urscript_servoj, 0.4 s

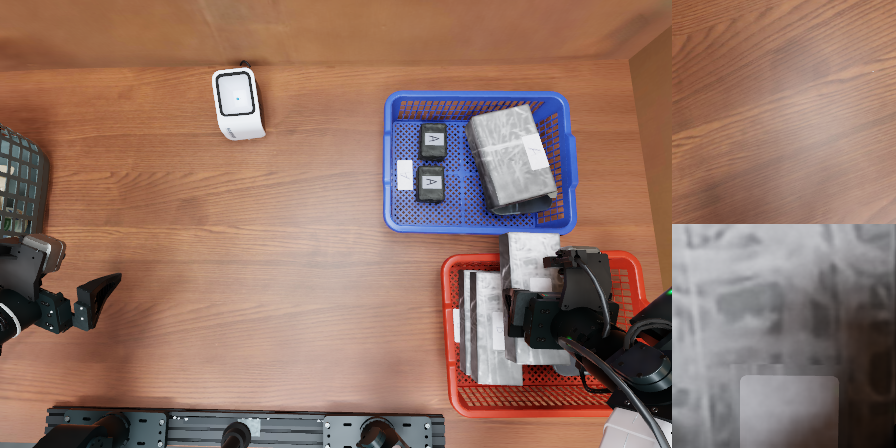R joints -48 95 83 -68 -14 -44, 265 -475 172, 32 1 -95, -2 -100 -1, 77. L joints 0 70 59 -47 10 14, 302 209 194, 52 -19 -83, -34 -94 0, 97. Camera 305 -196 699, 13 4 -99, 1 -100 -4
servoj([-0.8302, 1.6508, 1.4564, -1.1829, -0.2407, -0.7644]) # right
rq_move(54) # right
servoj([-0.0031, 1.2145, 1.0270, -0.8288, 0.1670, 0.2508]) # left
rq_move(2) # left

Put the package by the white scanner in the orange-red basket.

servoj([-1.1359, 1.9081, 1.6597, -1.2033, -0.3474, -1.1337]) # right
rq_move(160) # right
rq_move(0) # left
